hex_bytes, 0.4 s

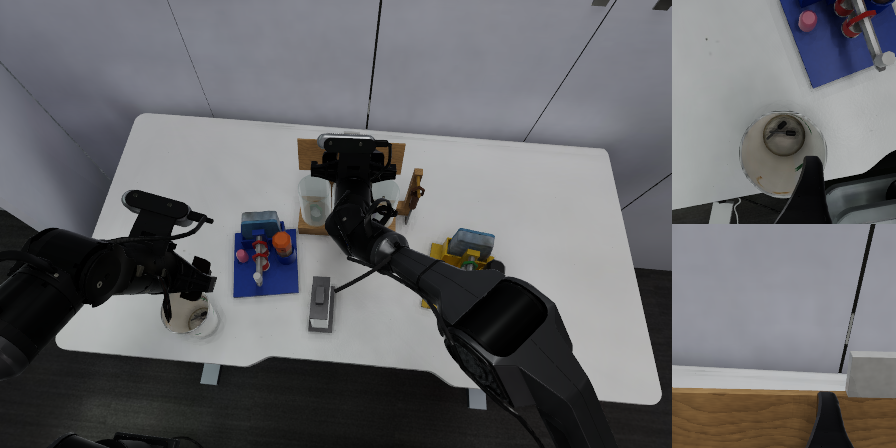R 33 632 451, 4 37 93, 100 0 -4, 52. L -217 568 192, 9 95 30, 96 0 -27, 56. Camera 858, 0 91 42, 100 0 0

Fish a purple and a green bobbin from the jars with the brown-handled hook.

791A0E6567F1708804887800800800800800800703
